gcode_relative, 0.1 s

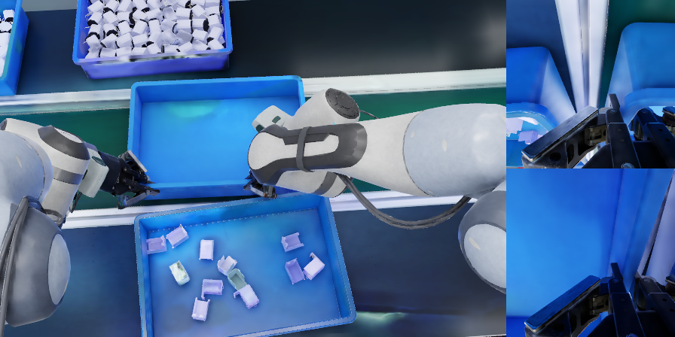R 505 2 71, 1 46 -89, -100 1 0, 12. L 512 216 65, 0 -63 -77, 100 0 0, 11. Camera 51 31 1081, 44 -4 -90, -8 -100 0

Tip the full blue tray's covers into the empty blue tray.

T1 G91 G1 X0.0 Y0.0 Z0.0 A0.1 B-0.1 C-0.1 S34.0
T2 G91 G1 X-0.5 Y0.5 Z-0.1 A0.1 B-0.1 C0.1 S34.3
